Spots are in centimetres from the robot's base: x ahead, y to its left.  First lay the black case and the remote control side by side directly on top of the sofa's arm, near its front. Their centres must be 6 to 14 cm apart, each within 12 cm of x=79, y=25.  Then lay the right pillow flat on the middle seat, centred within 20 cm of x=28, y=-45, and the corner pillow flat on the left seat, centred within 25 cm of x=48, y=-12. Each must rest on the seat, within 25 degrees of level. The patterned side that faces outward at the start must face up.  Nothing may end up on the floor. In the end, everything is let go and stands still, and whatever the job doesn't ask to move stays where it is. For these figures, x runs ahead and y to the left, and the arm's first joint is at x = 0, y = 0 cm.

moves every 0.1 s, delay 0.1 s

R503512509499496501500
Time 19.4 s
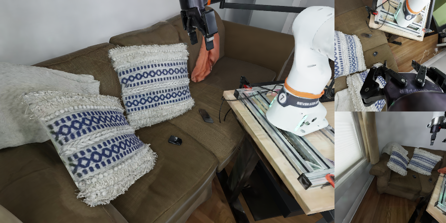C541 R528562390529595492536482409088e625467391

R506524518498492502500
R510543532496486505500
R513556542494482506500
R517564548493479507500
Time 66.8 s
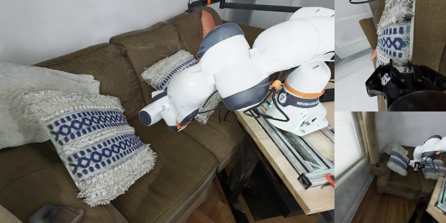C541 R518672468544535583457589485053e542558356

R545498464487494478490
R544499465487494478490
R544500465487494479490
R544501466489495481490
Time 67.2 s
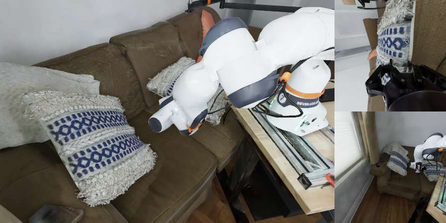C541 R530675460546535582473593475053e543554353

R543502467490496484490
R542502468493498488490
R542503469494499491490
R535501474495501493490
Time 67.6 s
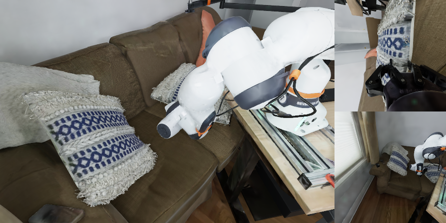C541 R538677455545535582483594469053e545553349

R528499479496502495490
R523498482496503496490
R519498485496504497490
R518497486497504498490
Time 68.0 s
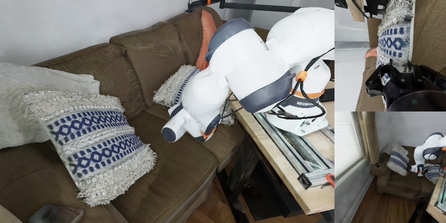C541 R541677453544534583486594468053e546552347

R517497486497504498490
R516498487497504498490
R513499488497503498490
R510500490498503499490
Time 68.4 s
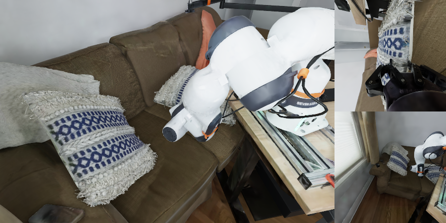C541 R543677451546535582487594467053e546551347

R507500492498502499490
R504500495
R501500497
hold
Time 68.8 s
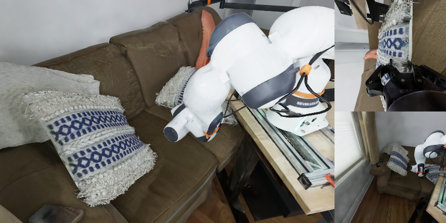C541 R546676449547536580487593466053e546549347

hold
R498501499
R498501500
R498501500
R498500500
R498500500
R498500500
R498500500
R498500500501500501517
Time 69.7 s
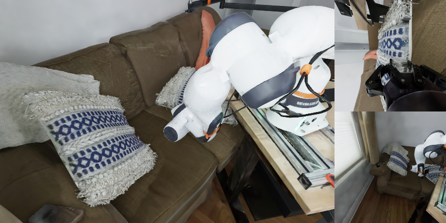C541 R546677449548536580487593466053e546549347

R498500500501500501517
R498500500501500501517
R497498503502499500511
R495493510503498499500
